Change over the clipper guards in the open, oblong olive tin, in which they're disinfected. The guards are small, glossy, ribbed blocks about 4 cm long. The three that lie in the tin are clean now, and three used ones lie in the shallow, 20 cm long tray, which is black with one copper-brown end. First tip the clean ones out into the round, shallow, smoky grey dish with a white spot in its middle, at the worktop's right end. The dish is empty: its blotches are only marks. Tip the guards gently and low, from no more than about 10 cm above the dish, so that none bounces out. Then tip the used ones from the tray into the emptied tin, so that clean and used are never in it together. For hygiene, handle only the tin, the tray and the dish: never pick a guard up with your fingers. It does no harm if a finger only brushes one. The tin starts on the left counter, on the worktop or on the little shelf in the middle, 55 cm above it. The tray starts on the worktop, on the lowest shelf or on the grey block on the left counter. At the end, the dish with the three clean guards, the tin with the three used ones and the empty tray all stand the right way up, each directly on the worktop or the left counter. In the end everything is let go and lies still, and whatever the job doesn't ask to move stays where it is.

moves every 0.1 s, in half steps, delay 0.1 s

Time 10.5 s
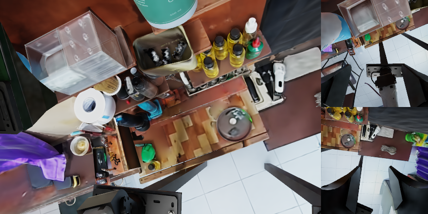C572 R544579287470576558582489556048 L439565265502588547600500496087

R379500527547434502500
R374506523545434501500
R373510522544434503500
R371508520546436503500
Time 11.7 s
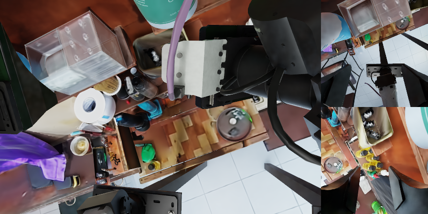C572 R493602284427558536509456589048 L439565265502588547600500496087

R397516489533452509500
R418516491525462508500
R432518488519468507500
R455502495514480508500
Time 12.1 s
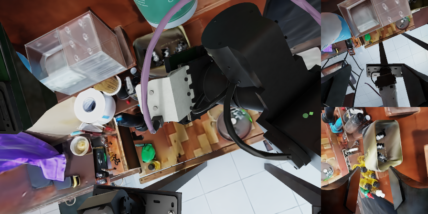C572 R481609282421555526491447584048 L439565265502588547600500496087

R470490501510488506500
R480480503510492506500
R482480501508492507500
R482482501508492507500
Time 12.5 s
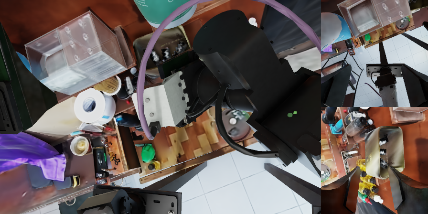C572 R479610281420554524488445583048 L439565265502588547600500496087

R482482501506492507500
R482482501506494507500
R482482501506494507500
R482482501506494507500
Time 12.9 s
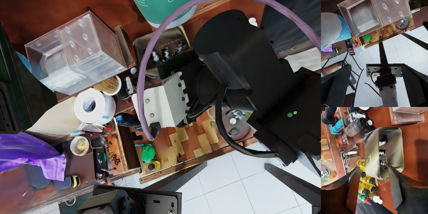C572 R478610281419554524487444582048 L439565265502588547600500496087

R485486500505496504500
R489488500
R493492501
R496492505
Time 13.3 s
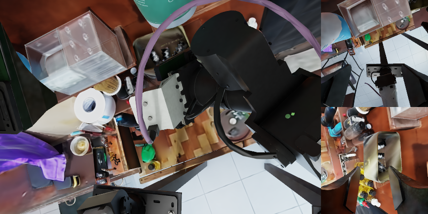C572 R477609281418552523487443581048 L439565265502588547600500496087

R496492505
R499492504
R499496502
hold
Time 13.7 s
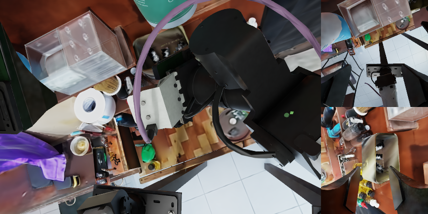C572 R476608282418551523487442581048 L439565265502588547600500496087

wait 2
R498492506503500503500
R493486512508500507500
R493506519506500507500
R496528522503500503500
R491540527
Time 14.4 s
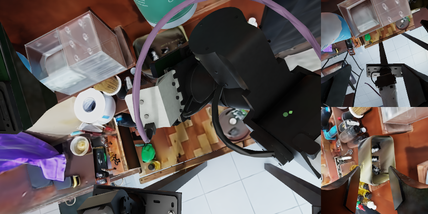C572 R474608283416548524488440579048 L439565265502588547600500496087

R485534531500502500500
R485526531
R485516531
R492518525503502503500
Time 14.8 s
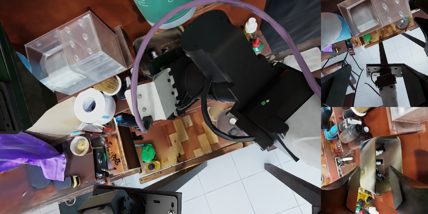C572 R472614286417550523487441580048 L439565265502588547600500496087

R496522522500502500500
R503524510498502499500
R508524501497500497500
R511516500
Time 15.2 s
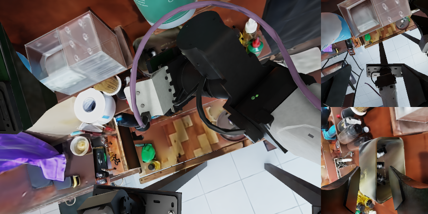C572 R470617287417550523487441580048 L439565265502588547600500496087

R512516498
R512516498
R512516498
R513516501
R513516501
R512516498
R512516498
